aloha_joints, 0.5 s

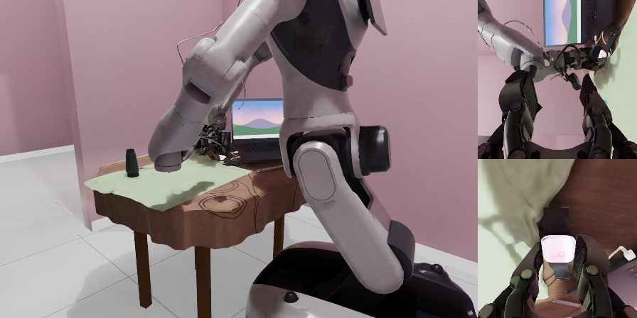R joints -3 -88 -51 -63 65 47 21, 400 -114 30, 4 -20 -98, -4 -98 20, 36. L joints 68 -42 -31 -71 127 45 65, 270 138 183, 3 -100 0, 0 0 -100, 49. Camera -357 1076 424, 47 -84 -27, -87 -49 1
[1.183, -0.732, -0.549, -1.243, 2.214, 0.786, 1.135, 0.40, -0.059, -1.538, -0.883, -1.093, 1.127, 0.820, 0.366, 0.30]

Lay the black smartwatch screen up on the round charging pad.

[1.183, -0.732, -0.549, -1.243, 2.214, 0.786, 1.135, 0.41, -0.065, -1.562, -0.925, -1.063, 1.163, 0.790, 0.361, 0.00]
